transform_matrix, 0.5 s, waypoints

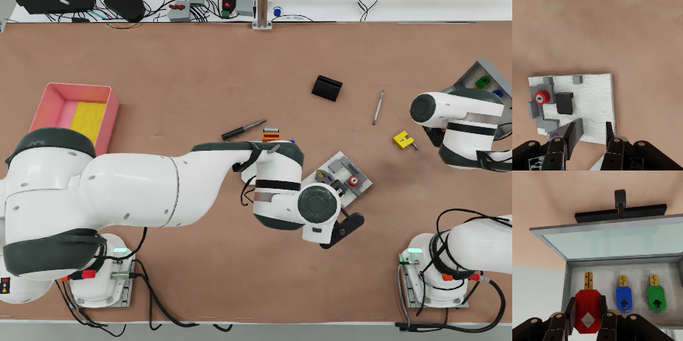R 393 -653 214, 25 -81 -54, 95 31 -3, 30. L 129 -162 166, 24 -24 -94, -53 78 -34, 36. Camera -96 30 1036, 36 0 -93, 0 -100 0
right matrix: -0.194 0.949 0.250 0.393 0.501 0.314 -0.806 -0.653 -0.844 -0.031 -0.536 0.214; gripper: 0.030
left matrix: -0.814 -0.529 0.241 0.129 -0.578 0.779 -0.241 -0.162 -0.060 -0.336 -0.940 0.166; gripper: 0.036

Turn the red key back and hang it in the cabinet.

right matrix: -0.257 0.895 0.365 0.401 0.500 0.446 -0.742 -0.709 -0.827 -0.009 -0.562 0.219; gripper: 0.000
left matrix: -0.814 -0.530 0.237 0.129 -0.578 0.779 -0.243 -0.164 -0.056 -0.334 -0.941 0.165
